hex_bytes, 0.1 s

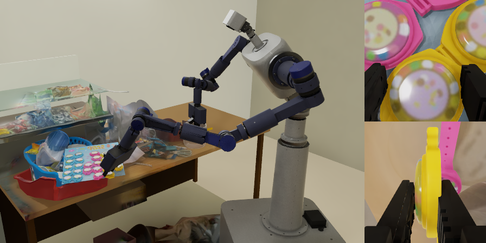R 85 818 2092, -1 100 -1, -41 1 91, 10. L -304 740 1426, -49 83 26, 47 0 88, 38. Camera 914, 0 34 94, 100 0 0

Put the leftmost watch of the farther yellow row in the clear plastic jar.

8117FF845803811804FFF800800800800800800FFF
